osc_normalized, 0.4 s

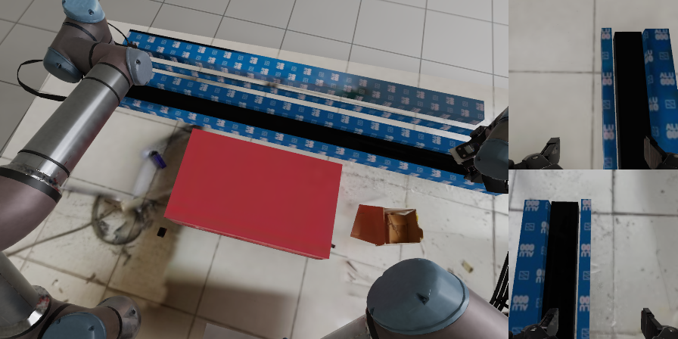R 719 -563 192, 0 -22 -97, -100 -3 1, 88. L 690 555 193, -1 23 -97, 100 2 0, 88. Camera 277 -36 938, 32 9 -94, 28 -96 0

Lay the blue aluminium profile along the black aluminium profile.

done
